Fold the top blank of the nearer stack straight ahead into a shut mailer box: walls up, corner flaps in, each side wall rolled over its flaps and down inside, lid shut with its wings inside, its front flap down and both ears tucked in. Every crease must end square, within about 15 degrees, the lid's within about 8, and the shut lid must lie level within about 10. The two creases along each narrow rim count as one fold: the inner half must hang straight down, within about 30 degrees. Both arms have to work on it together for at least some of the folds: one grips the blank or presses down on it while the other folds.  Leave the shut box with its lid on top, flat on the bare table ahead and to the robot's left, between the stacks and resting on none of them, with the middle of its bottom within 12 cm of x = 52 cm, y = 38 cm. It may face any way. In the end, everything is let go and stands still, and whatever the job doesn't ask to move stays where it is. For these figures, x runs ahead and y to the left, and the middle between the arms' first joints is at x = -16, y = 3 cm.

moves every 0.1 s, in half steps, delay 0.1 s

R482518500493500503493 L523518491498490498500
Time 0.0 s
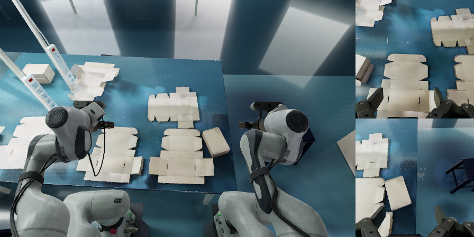C555 R590695373501587549600499498088e570651222 L411699374503588547600497499088e424651223

R465538501487498505493 L544536479495480493500
R452548502482498506493 L557546474496474491500
R440556503477500509492 L569550466496470489494
R432558501475500511492 L574550463498468489494
R434554502475500511494 L568544462500468490495
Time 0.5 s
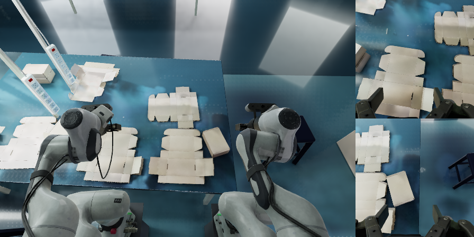C555 R585702373500590543600501499076e571648225 L418707371500591542599495512084e426651223

R434554502475500511493 L571546458501468488500
R434554502475500511493 L573546457501468488500
R436550500477500511493 L571544456501470488500
R434550502475500511493 L573546457501470488494
R434548504475500513493 L575548455499468485494
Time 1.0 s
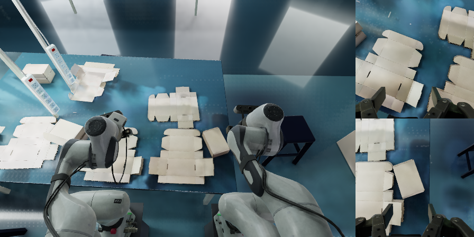C555 R575714373495595530600505500065e574640233 L431717366495592539594491533081e429655220

R436544504475500511493 L569544458499470485495
R435544506475500511492 L569546458499468487500
R433546508475502511492 L571548458499468487500
R435544508475502511493 L568546460499470487500e496532479
R433546508475502511493 L568548460499470487494e498526483
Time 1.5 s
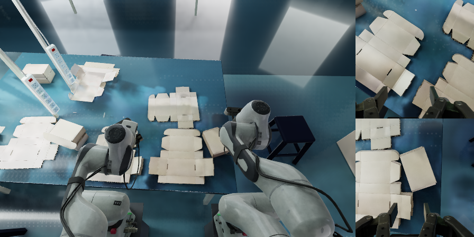C555 R567723373490598518600510501050e576634242 L442725360494593535585487551076e429657219

R432548510475500511493 L568550460497468487494
R434546510477500511494 L563548463497468487494
R432548512477500511493 L568552462495468487500
R431550514475502511493 L574556461493468486500
R433546514477502509492 L572558463493470486500
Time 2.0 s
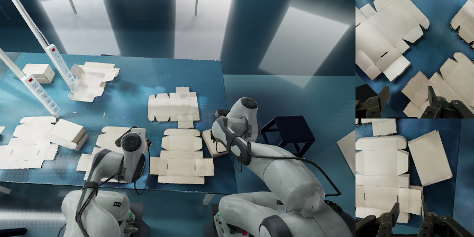C555 R556734372485599503599515500040e577627258 L455735354492594532570482569069e430659217

R433548516477502509492 L578558464493470486494e510474519
R431550518477502509492 L583558467493470486494e517470524
R433548516479502510494 L580552471493470486495
R433552516477502509493 L582552471493470486500
R431554516477502509493 L586552472491468484500
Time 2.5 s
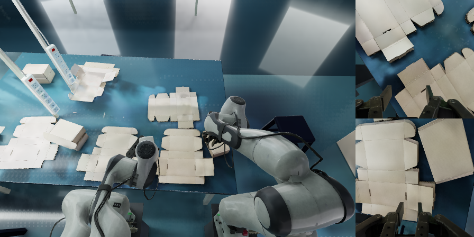C555 R546744373480597489598520498029e575623275 L466746347492596527554481582063e432656219

R433550516477502509493 L582552473491470484500
R431552516477502509493 L582554473491468486494e541464538
R429554515477500509493 L584556471491466486494e549468539
R431550514477500509493 L579552474491468486495
R430552513477500511493 L581550475491468486500
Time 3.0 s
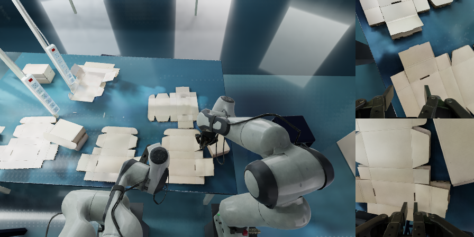C555 R536755373477594476597523495014e572623292 L479756341494597523535481592057e437652224

R432550512477500511493 L579550474491468484500
R434546510477498511493 L577548476491468484500
R449530507481498510500 L559536482492478488500e537484529
R454524506483498511492 L551530484492480488494e534490524
R458516505485498511492 L546524488494482489494
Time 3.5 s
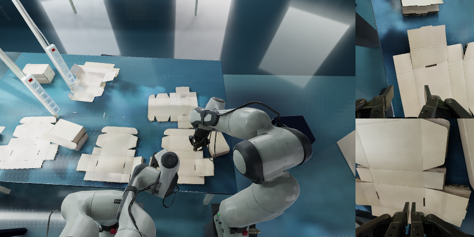C555 R527765374474590466596525493007e568626308 L491765336496598518518483597057e445649229

R458512503488498510493 L543520489496482491495
R460510504490500510500 L539518490498486491500
R463508502490500508500 L537516492498488491500
R467506501490500508500 L532514493498488491500
R469504501490498508500 L528512492496490491500
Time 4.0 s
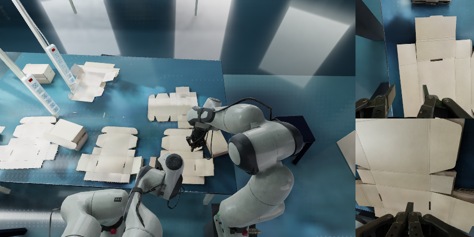C555 R523769375472588461596527491000e566629315 L496769334497599517509484598052e449650230

R471504502492500508500 L528510492496490491500
R471504502492500508500 L528510494496490491500
R473502500492500508500 L526510495497492493500
R475498501494498507500 L521506496497494493500e511500506
R479494502494498507500 L519502498497496493500e507500504
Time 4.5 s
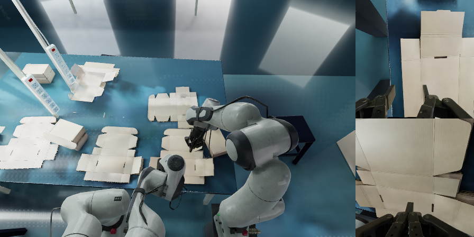C555 R521771375471586458596528491000e565630319 L498771333498599515505485599052e450649231

R480492500496500507500 L515500499497496493500
R482490498496500507500 L512498501499496496500
R484490499497500505500 L510498500
R488492499 L510498500
R492494500 L508498500
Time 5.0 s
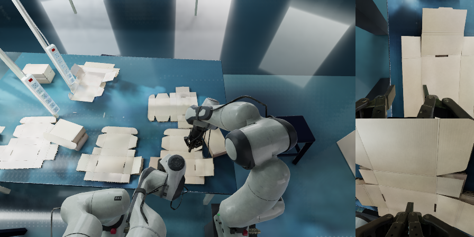C555 R520771375469585457595529491000e565631320 L499771333499599515503485599052e451649231

R494498501 L506500499
hold
hold
hold
hold
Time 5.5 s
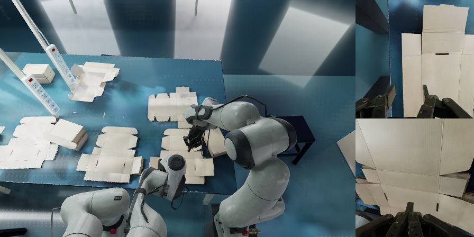C555 R519770375469584456595530490000e565631320 L501771333500599515502485599052e452650231

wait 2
R497530505 L495522503
R492556508 L493540505
R492558510 L492540507
R491566512 L494544511
R493564515 L497542512500506498500
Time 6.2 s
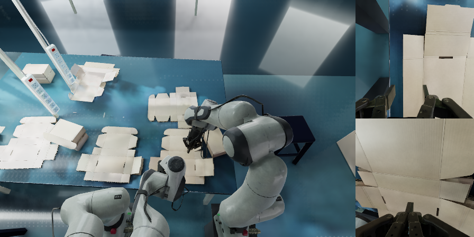C555 R518775375469584455595530490000e564633323 L499776333498599515500485599052e455651232

R495548515 L500532510499506496500
R497540514 L500530508498506498500
R497532512 L503528507498506498500
R498522510 L503520505498506498500
R498520508 L503518505501506496500
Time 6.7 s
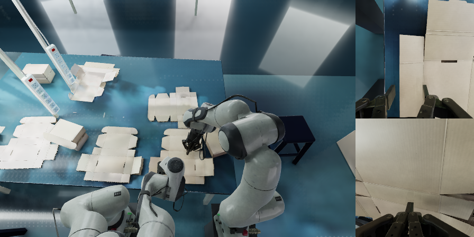C555 R517784376469583455595530490000e562637330 L498783334498599514500486599052e461651236

R499522506 L505516505501506496500
R501518506 L503512503501506496500e510498510
R501520504 L503508503500506498500e506498510
R500522502 L503504505500508498500
R500524502 L503502507502508498500
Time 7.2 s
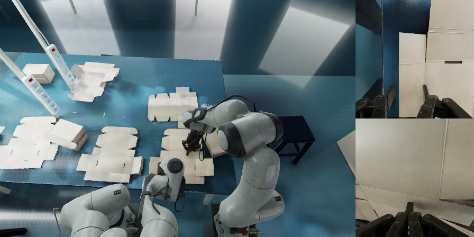C555 R517786376469583455595530490000e562639331 L498786334499599514500486599052e464652237

R500526500 L501502506502506498500
R500526500 L501500506502506498500
R500526500 L500498508502506498500
R500524500 L500498508502506498500
R500524500 L500498508502506498500
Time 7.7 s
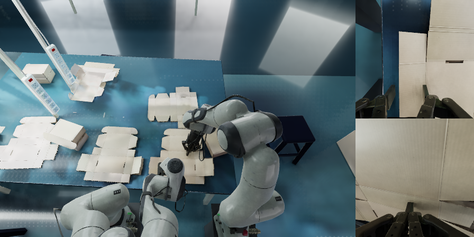C555 R517787376469583455595530490000e562639332 L499787334499599513500487599052e464652238

R500524500 L501498506
R500524500
R500524500
R500524500
R500524500 L499500496
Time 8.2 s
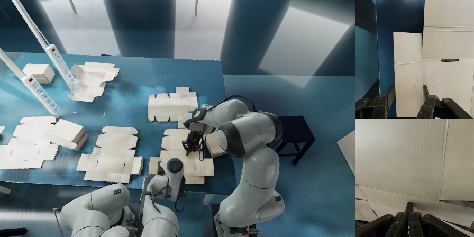C555 R517787376469583455595530490000e562639332 L499787335500599515502485599052e465652238

R500524500 L499500496
R500524500
R500524500
R500524500
R500524500 L496500501
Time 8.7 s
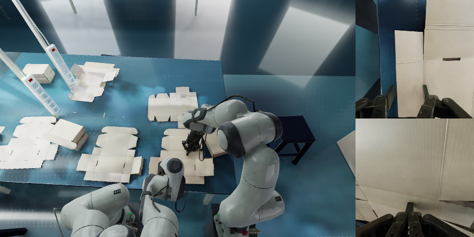C555 R517787376469583455595530490000e562639332 L499787335500599514502486599052e464651239

R500524500 L496500501
R500524500 L496500501
R500524500 L496500501
R500524500 L496500501
R500524500
R500524500
R500524500
R500524500
R500524500
R500524500 L502504502
R500524500 L503506507
R500524500 L502506511
R500524500 L503506515
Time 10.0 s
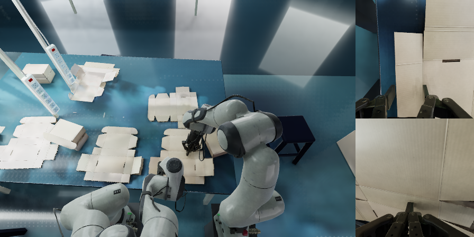C555 R517787376469583455595530490000e562639332 L498787335500599514502486599052e465651239

R500524500 L505504513
R500524500 L510502512
R500524500 L512492509
R500524500 L512484511
R500524500 L513476515
R500524500 L512470521
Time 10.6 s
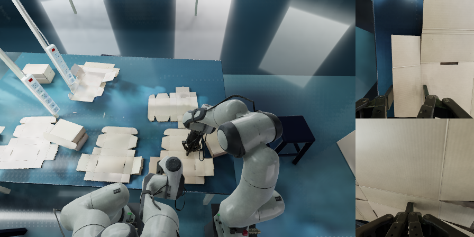C555 R517787376468583455595531490000e562639332 L497787336500599514502486599052e466651240

R500524500 L513466525497502495500
R500524498 L510464529494502490500
R500524498 L508468530489504483500
R500524498 L505476524486502481500
R500524498 L503486513482502480500e501458562
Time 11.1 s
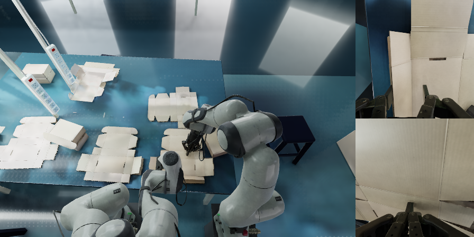C555 R517787376468583455595531490000e562639332 L499782341506599513502487599052e465649243

R500524498 L505494505477502472486
R500524498 L506498501475502466486
R500524498 L506504499481502465473
R500524498 L507506495485500466486
R500524498 L510504492489500477487
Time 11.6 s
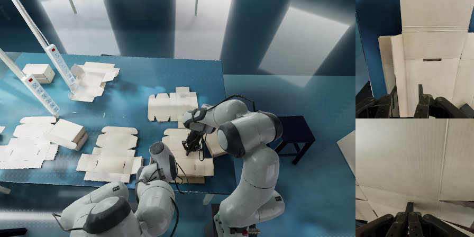C555 R517787376468583455595531490000e562639332 L498782344523597504502496600030e465641255

R500524498 L513502488493500486500
R500524498 L516498491495500493500
R500524498 L515496495
R500524498 L513496497
R500524498 L511496496
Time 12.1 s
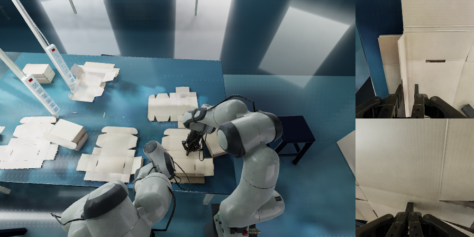C555 R517787376468583455595531490000e562639332 L498782344529596500502499600023e464638261

R500524498 L511496496
R500524498 L511496496
R500524498 L511496498
R500524498 L508496500
R500524498 L506496501
R500524498 L502498502
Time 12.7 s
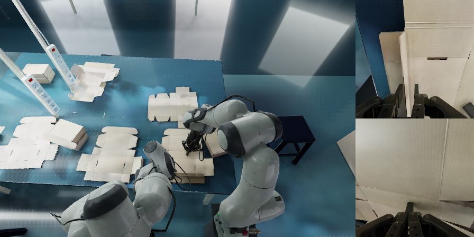C555 R517787376468583455595531490000e562639332 L499782343530595500502500600023e464638261

R500524498
R500524498
R500524498
R500524498 L498504498500500500488
R500524498 L500508492500500500488
R500524498 L498508491500500500478
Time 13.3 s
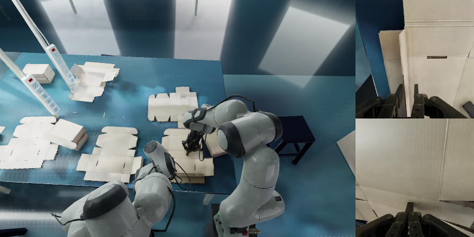C555 R517787376468583455595531490000e562639332 L500782343531595500502500600017e464638261

R500524498 L495510493500500502488
R500524498 L493508494502500502489
R500524498 L492508498
R500524498 L492508498
R500524498 L492508498
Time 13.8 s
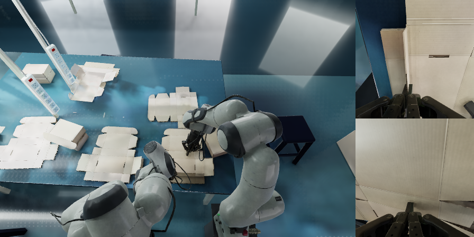C555 R517787376468583455595531490000e562639332 L500782342532595499502500600003e464638260

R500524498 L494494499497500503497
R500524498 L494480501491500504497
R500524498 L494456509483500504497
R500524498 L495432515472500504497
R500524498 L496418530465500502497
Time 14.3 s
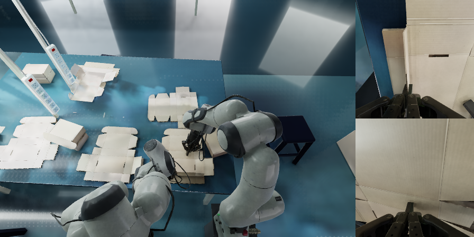C555 R517787376468583455595531490000e562639332 L500779343531595496502503600003e463637261

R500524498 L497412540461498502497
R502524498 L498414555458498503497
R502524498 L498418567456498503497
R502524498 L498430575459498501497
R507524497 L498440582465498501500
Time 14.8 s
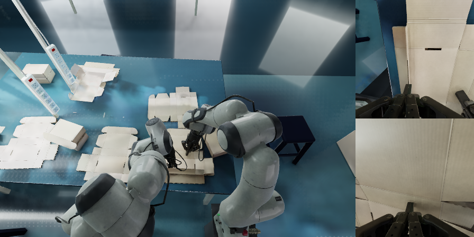C555 R516787376468583455595531490000e562639332 L500767348529593477503523597000e462635269

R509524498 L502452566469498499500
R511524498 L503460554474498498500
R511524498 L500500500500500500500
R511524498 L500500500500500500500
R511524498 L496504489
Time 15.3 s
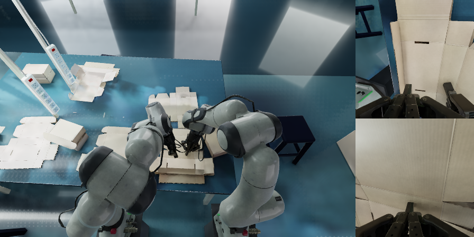C555 R516787376468583455594531490000e561639332 L501760359533587464503537593000e461632289

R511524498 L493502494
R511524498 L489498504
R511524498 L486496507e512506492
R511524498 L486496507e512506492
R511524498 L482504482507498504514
